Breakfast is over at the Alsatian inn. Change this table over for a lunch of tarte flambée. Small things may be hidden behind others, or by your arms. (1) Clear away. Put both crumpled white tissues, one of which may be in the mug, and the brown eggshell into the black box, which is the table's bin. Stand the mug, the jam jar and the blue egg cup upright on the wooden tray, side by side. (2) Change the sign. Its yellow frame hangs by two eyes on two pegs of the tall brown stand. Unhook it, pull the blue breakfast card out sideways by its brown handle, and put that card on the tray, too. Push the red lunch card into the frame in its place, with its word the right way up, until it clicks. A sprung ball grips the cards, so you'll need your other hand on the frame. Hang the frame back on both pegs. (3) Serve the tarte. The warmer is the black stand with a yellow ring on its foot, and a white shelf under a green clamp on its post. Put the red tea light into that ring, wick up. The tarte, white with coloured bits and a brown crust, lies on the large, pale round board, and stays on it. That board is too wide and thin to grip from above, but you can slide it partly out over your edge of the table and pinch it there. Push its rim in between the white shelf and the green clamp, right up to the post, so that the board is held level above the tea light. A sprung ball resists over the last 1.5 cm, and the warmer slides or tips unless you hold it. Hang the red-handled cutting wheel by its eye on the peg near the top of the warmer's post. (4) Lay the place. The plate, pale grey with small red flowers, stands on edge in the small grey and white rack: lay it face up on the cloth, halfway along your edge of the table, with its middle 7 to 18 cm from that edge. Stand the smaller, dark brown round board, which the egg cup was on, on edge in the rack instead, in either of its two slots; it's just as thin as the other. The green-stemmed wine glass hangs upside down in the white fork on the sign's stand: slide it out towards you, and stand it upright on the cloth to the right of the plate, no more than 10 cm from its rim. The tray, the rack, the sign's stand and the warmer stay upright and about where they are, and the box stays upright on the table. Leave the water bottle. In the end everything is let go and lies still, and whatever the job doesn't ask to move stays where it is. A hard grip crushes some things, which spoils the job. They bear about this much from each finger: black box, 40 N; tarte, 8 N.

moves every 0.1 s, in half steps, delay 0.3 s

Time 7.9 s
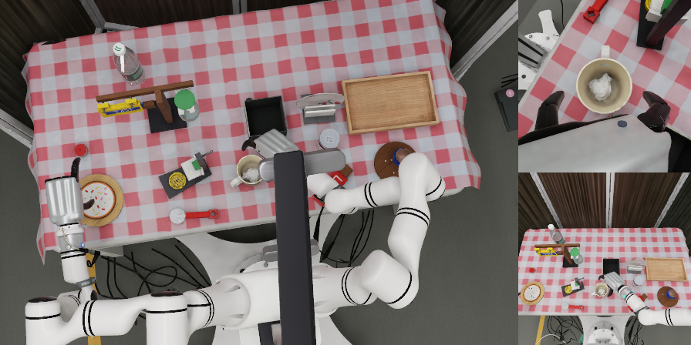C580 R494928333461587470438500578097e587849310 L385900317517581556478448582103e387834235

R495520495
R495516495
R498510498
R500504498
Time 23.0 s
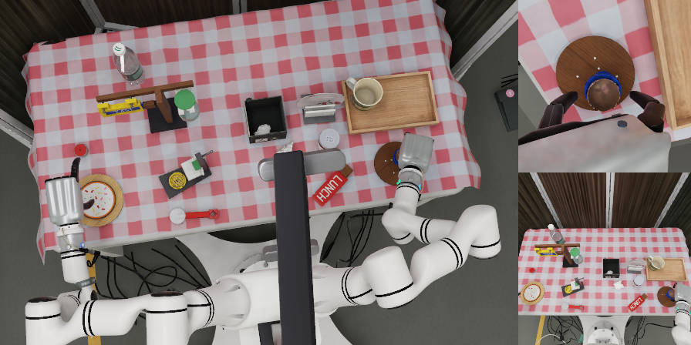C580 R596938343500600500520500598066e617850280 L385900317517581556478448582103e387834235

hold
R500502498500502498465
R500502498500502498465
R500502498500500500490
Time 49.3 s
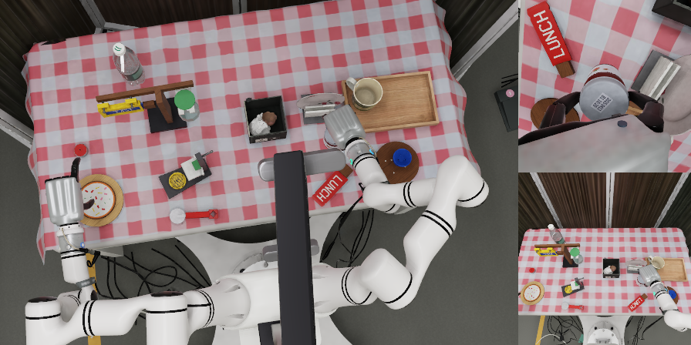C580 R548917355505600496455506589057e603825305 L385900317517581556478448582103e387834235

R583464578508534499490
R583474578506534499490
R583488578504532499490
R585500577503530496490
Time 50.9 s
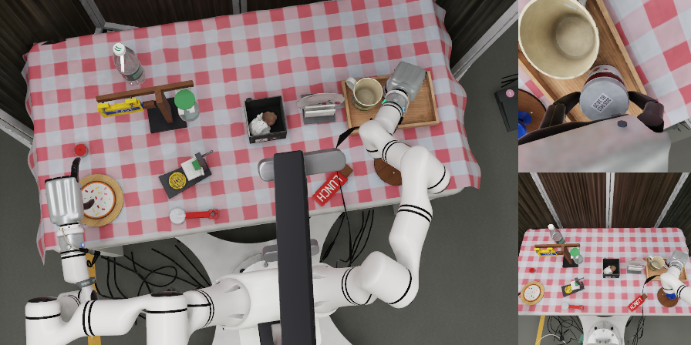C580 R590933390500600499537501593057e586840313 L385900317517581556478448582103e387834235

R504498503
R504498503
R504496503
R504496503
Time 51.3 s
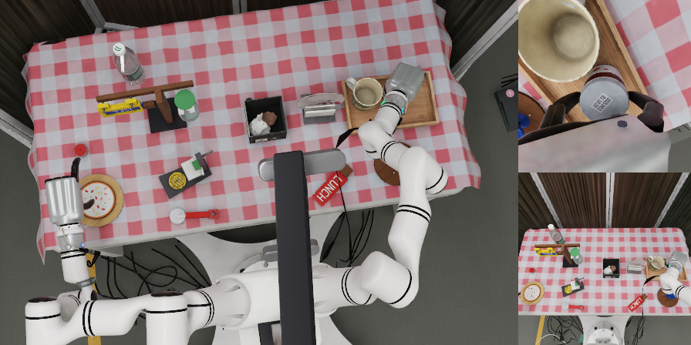C580 R590934390500600499537501593057e586842313 L385900317517581556478448582103e387834235

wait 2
R500498502500500500523
R500500502500500500523
R500500500500500500518
R498500500500500502506
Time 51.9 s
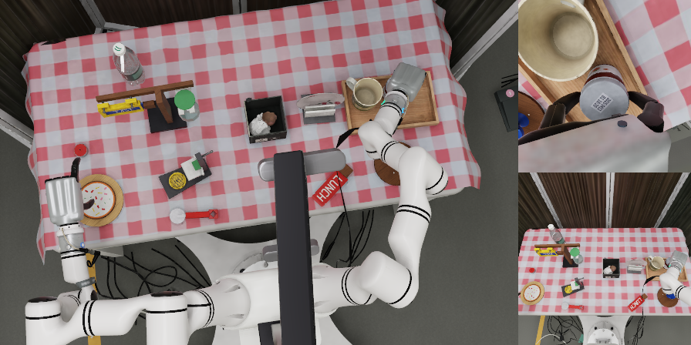C580 R590934391500600500537500593057e586842313 L385900317517581556478448582103e387834235

R496502497
hold
hold
hold
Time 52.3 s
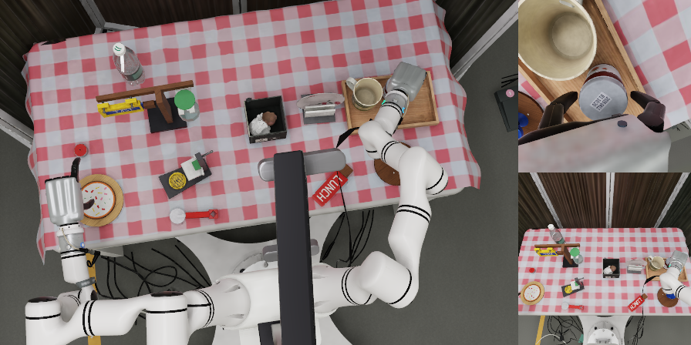C580 R590933391500600500537500593067e586842313 L385900317517581556478448582103e387834235

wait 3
R502462498502498498500 L489522516487500504460
R505422497 L478546533477500506460
R512414465521484483500 L470562548468500509484
R510428429537468470500 L465572555462500512500
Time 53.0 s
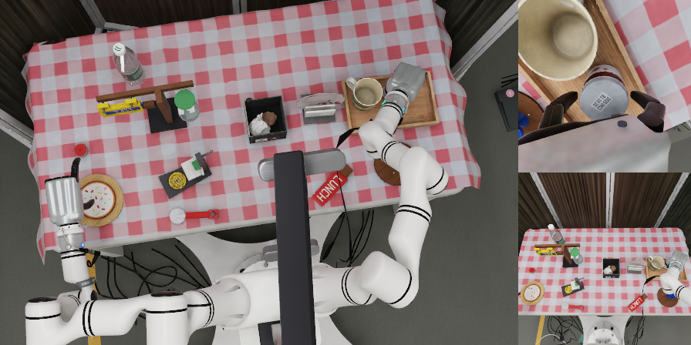C580 R590932390499600499536501593067e588839312 L385902318516583553478451584079e387833237

R509454404530452479500 L464576561464498512500
R511450419526442492500 L464578561466496511500
R527444407527454506500 L473582556470492507500
R528448387529468521500 L477580553472490508500
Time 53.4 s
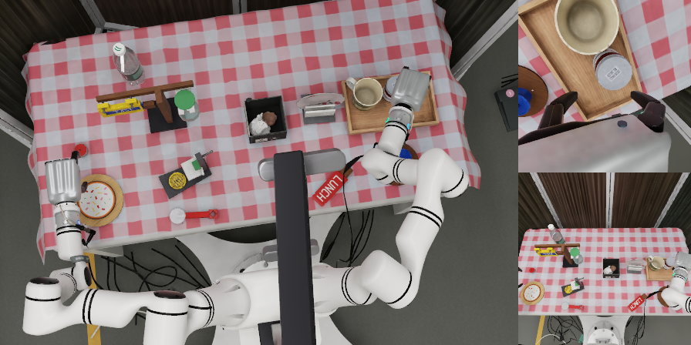C580 R590916379508597521514478596067e599833307 L377916328508595531480471594062e388832248

R530452391525474522500 L482574548475488504500
R524452405523476520500 L484562546479488503500
R520456426520478515500 L487550540482490501500
R518464440515478510500 L490540535484490499500
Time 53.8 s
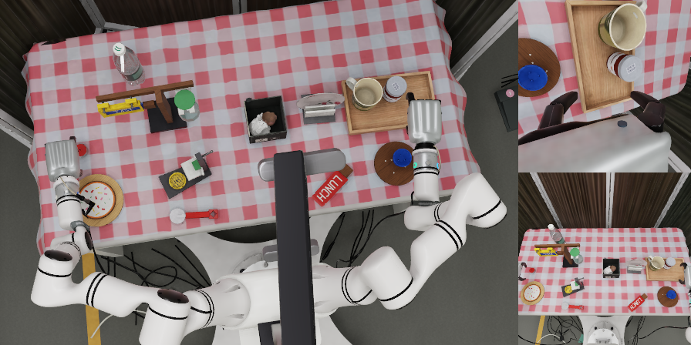C580 R593904359487590541492458590067e614832292 L371932338501599511475490596062e392837260

R511480469508488503500 L494522521492494501500
R508496491 L503508507
L502504498
hold
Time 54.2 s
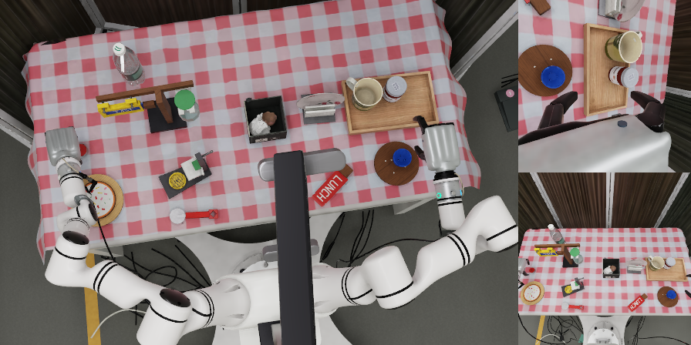C580 R596897347473583548484447583067e620832283 L368940345500600501468499595062e397842268

hold
L504518501
L506534503
L506540501
L502538498
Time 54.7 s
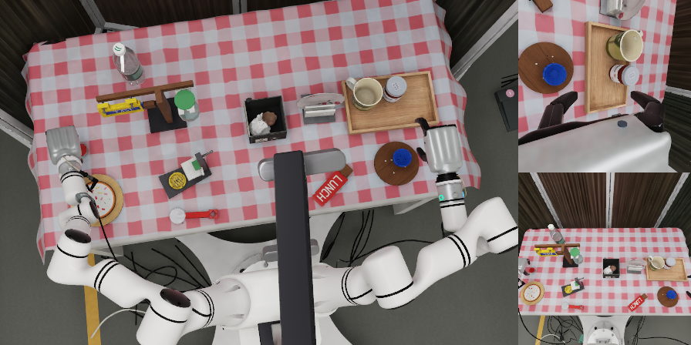C580 R596897347473583548484447583068e621832282 L368941346499600501468499595062e398844269

L500528498
L501522496
L500512498
L498506498
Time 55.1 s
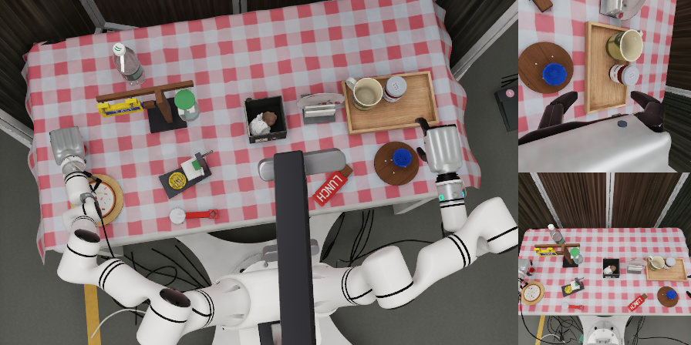C580 R596897347473583548484447583068e621832282 L369947346500600501468499595062e400850270

hold
hold
hold
hold
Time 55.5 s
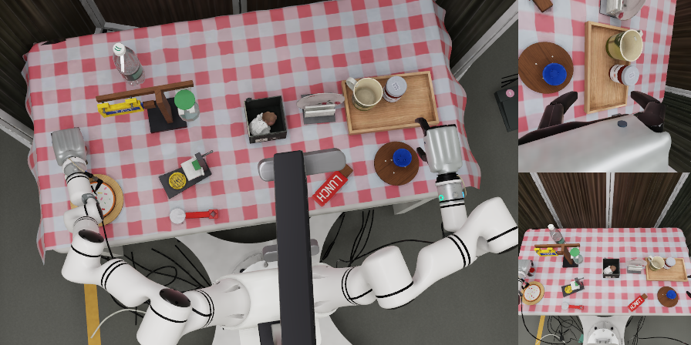C580 R596897347473583548484447583068e621832282 L369949346500600501468499595062e402852270

L500502498498502500460
L500502498498502498460
L498500498500500500469
L498500498500500502469
L502500500500500498469
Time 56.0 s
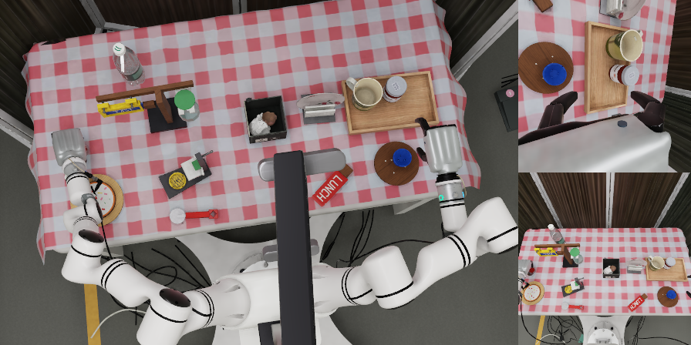C580 R596897347473583548484447583068e621832282 L369949346500600500469500595036e402852270

hold
hold
hold
hold
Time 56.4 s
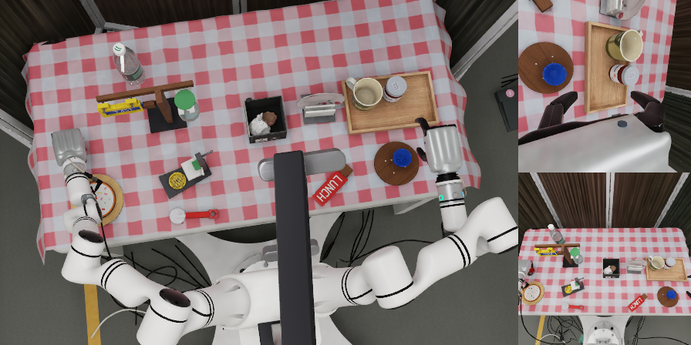C580 R596897347473583548484447583068e621832282 L369949346500600500469500595036e401852269

L511474496498498500490
L524448492
L561458488502492498490
L589486478502488502490
L615508468500488498490
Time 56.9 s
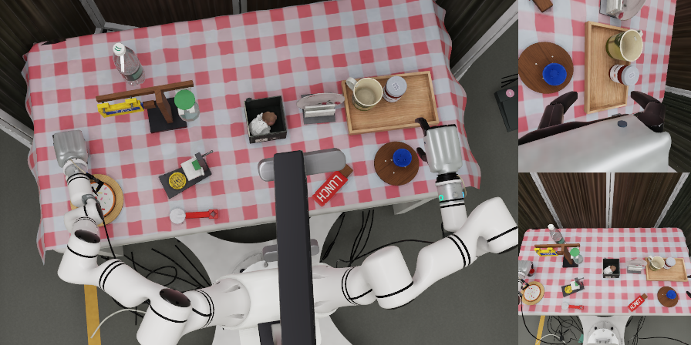C580 R596897347473583548484447583068e621832282 L372946343500600497469503595036e400848270

L612504474500490498490
L611498476500488498490
L615492476502488500490
L616488474502484500490
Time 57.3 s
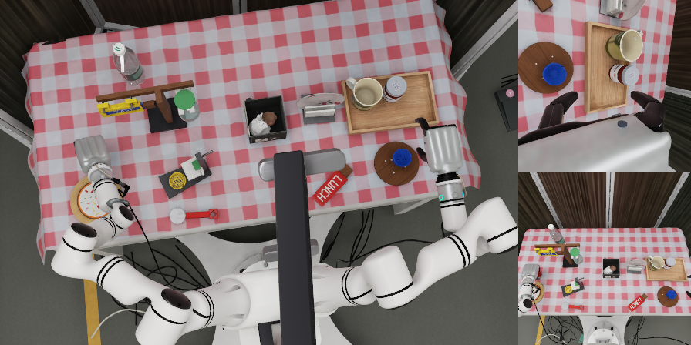C580 R596897347473583548484447583068e621832282 L391945338498600497462502593036e401844274

L614488472502480498490
L612484472502480498490
L612482470502480498490
L602484470505480497490
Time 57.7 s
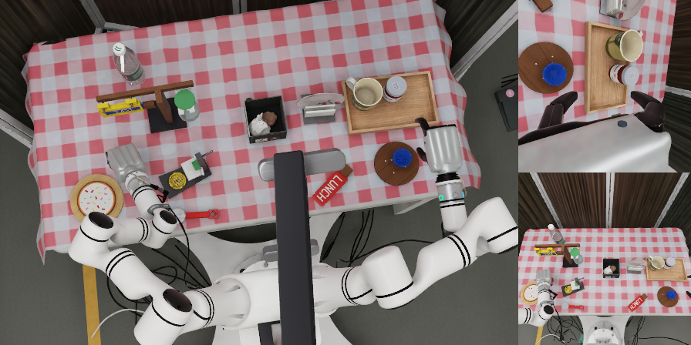C580 R596897347473583548484447583068e621832282 L414943332498600497452501588036e410850280

L592490470505482497490
L558516481502488498490
L530538491
L509526495
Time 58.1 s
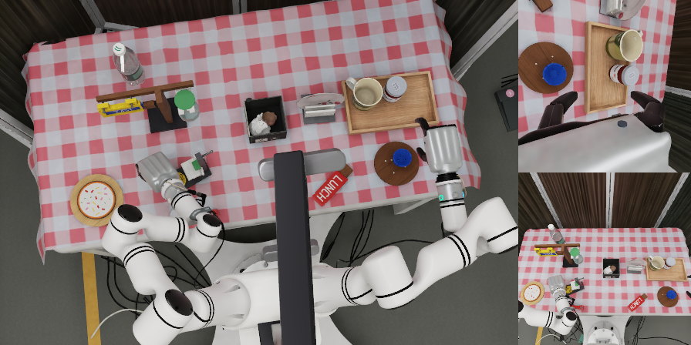C580 R596897347473583548484447583068e621832282 L432940327500600499441501581036e422859285

L504508499
hold
hold
hold
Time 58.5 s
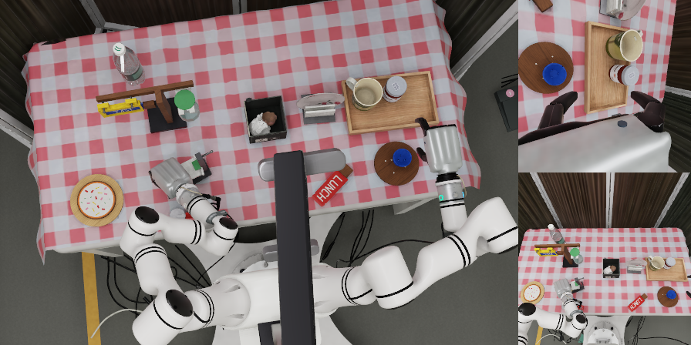C580 R596897347473583548484447583068e621832282 L438945325500600499439501579036e429865284

L498502502
L498506500
L500510500
L500512500
L500512500
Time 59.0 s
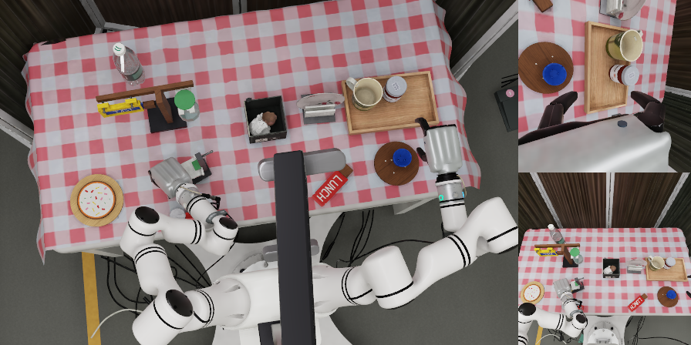C580 R596897347473583548484447583068e621832282 L438945325500600500439500579036e430865284

L500510500
L500508498e511498508
L500504500e511496508
hold
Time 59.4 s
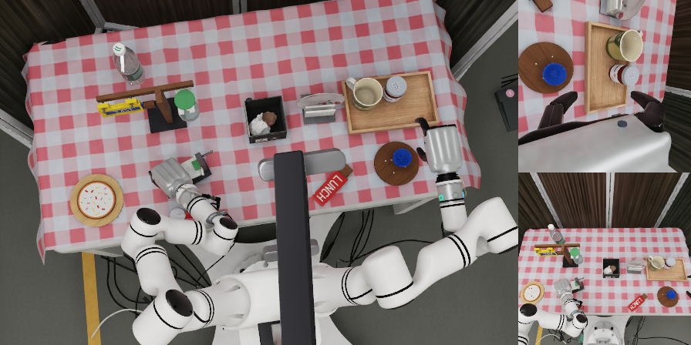C580 R596897347473583548484447583068e621832282 L438947325500600500439500579036e430866284

hold
hold
hold
L500502500500498500522
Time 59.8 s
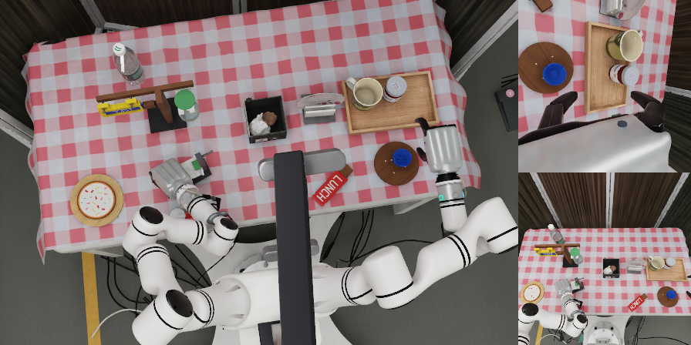C580 R596897347473583548484447583068e621832282 L438948325500600500438500579036e431866284

L500502500500498500522
L500500498500500500517
L502498500500500500506
L500498500
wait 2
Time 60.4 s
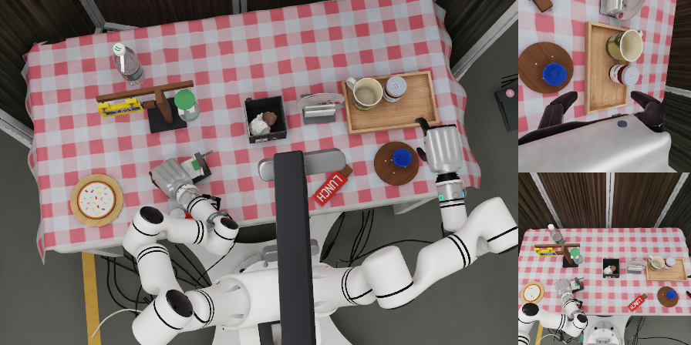C580 R596897347473583548484447583068e621832282 L438948325500600500438501579046e431865284

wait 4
L498464502503496496532
L493426503504492490532
L478428511508476473516
L469448515513462456505
L464464512514458450500
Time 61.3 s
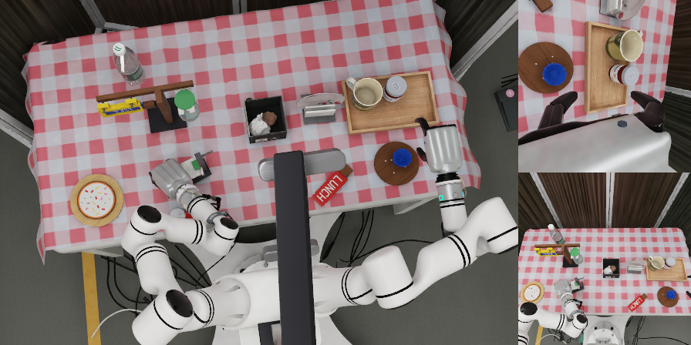C580 R596897347473583548484447583068e621832282 L438943325503600500437501577068e429864284

L466468513515458448500
L465472515516456450500
L463470518516454452500
L465470517516454452500
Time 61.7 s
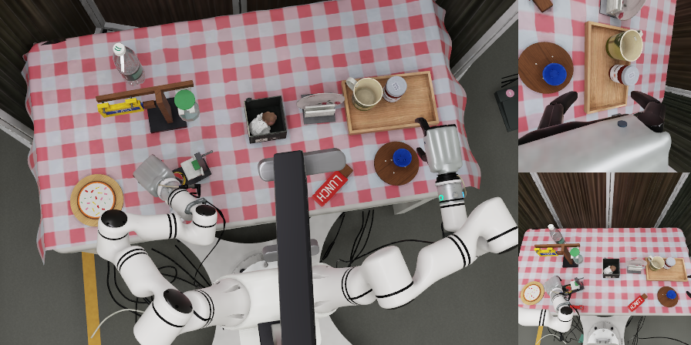C580 R596897347473583548484447583068e621832282 L433933328532594514422517560075e414856280

L465468519520454453500
L467472519520454455500
L469472519518452454500
L470474521518452454500
